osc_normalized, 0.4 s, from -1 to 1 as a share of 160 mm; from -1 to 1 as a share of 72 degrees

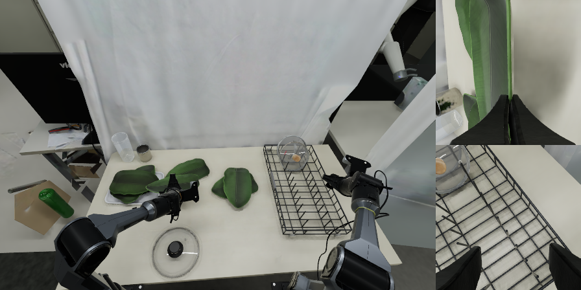R 303 -498 274, 48 -30 -82, -53 -85 -1, 62. L 358 141 154, 64 7 -77, -76 -11 -64, 2. Camera -98 -7 913, 70 -3 -72, -2 -100 3

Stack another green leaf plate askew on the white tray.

[0.000, 0.000, 0.000, 0.000, 0.000, 0.000, -0.25, 0.313, 0.585, 0.045, 0.040, -0.018, 0.390, 1.00]
